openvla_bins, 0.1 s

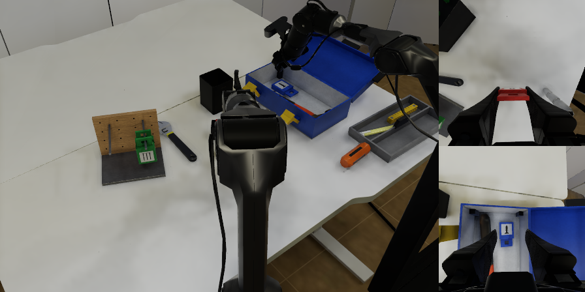R 200 -255 1289, -13 33 93, 76 -57 31, 53. L 52 55 1003, 6 63 78, 71 52 -47, 46. Camera 803, 0 -73 -68

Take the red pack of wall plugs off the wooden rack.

128 128 128 128 128 128 132 137 128 129 124 133 134 4
